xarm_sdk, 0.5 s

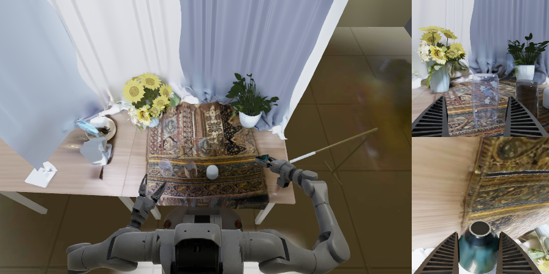R 547 -351 73, 67 45 -59, -34 89 30, 73. L 415 252 84, 95 -31 4, -31 -95 -1, 109. Camera -129 -27 1365, 54 0 -84, 0 -100 0
right.set_servo_cartesian([546.5, -351.1, 72.7, 153.0, 48.2, 179.9])
right.set_gripper_position(515)
left.set_servo_cartesian([414.6, 252.5, 84.2, -12.5, -87.5, 174.4])
left.set_gripper_position(770)

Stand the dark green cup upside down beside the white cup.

right.set_servo_cartesian([526.5, -318.1, 74.9, 137.5, 33.2, 158.5])
right.set_gripper_position(230)
left.set_servo_cartesian([414.6, 252.4, 84.2, -11.9, -87.5, 173.9])
left.set_gripper_position(780)
